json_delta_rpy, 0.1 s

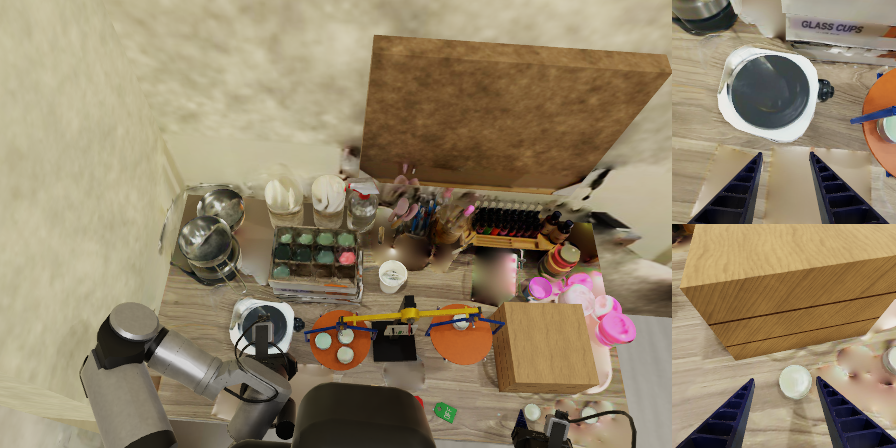R 232 -471 58, 82 -11 -57, -14 -99 0, 59. L 311 154 132, 57 8 -82, 14 -99 0, 46. Camera 31 14 1301, 48 1 -88, 7 -100 2

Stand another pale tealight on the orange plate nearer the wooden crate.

{"right": {"position": {"x": -0.5, "y": -1.5, "z": -1.8}, "rotation": {"roll": 0.0, "pitch": 0.0, "yaw": -0.4}}}
